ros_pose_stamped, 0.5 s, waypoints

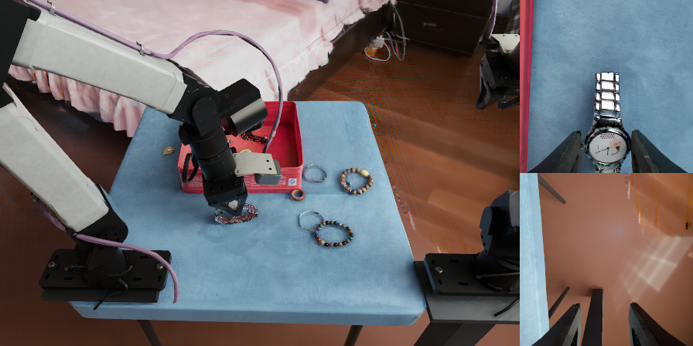R 243 -345 193, 32 0 -95, 0 -100 0, 32. L 130 111 50, 4 -20 -98, -98 -20 0, 32. Camera -314 47 557, 72 3 -70, 2 -100 -1
right_pose: {position: {x: 0.2431, y: -0.3449, z: 0.1930}, orientation: {x: -0.987, y: 0.003, z: -0.163, w: 0.001}}
right_gripper: {position: 0.0323}
left_pose: {position: {x: 0.1303, y: 0.1106, z: 0.0499}, orientation: {x: 0.771, y: -0.628, z: 0.079, w: 0.066}}
left_gripper: {position: 0.0320}

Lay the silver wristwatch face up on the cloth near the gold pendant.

right_pose: {position: {x: 0.2431, y: -0.3449, z: 0.1928}, orientation: {x: -0.987, y: 0.003, z: -0.163, w: 0.001}}
right_gripper: {position: 0.0326}
left_pose: {position: {x: 0.1614, y: 0.1639, z: 0.1746}, orientation: {x: 0.898, y: -0.427, z: 0.095, w: 0.044}}
left_gripper: {position: 0.0189}
